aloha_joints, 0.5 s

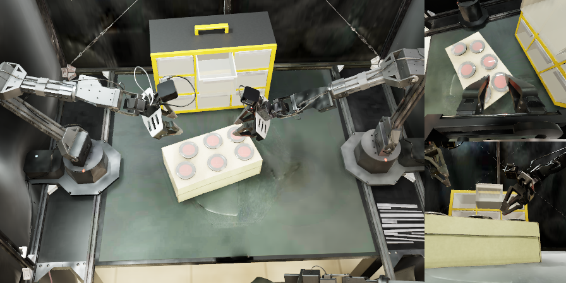R joints -4 -3 36 -26 8 32, 53 -13 146, 12 75 -65, 98 -21 -6, 44. L joints -12 -38 43 26 47 -36, 8 170 237, 15 -69 -71, 97 24 -3, 61. Camera -747 101 1264, 56 -3 -83, -4 -100 0
[-0.204, -0.664, 0.743, 0.450, 0.822, -0.637, 1.00, -0.076, -0.059, 0.623, -0.447, 0.144, 0.566, 0.72]

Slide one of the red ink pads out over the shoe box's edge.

[-0.628, -0.859, 0.772, 0.649, 1.176, -0.963, 1.00, -0.032, -0.023, 0.491, -0.355, 0.328, 0.233, 0.70]
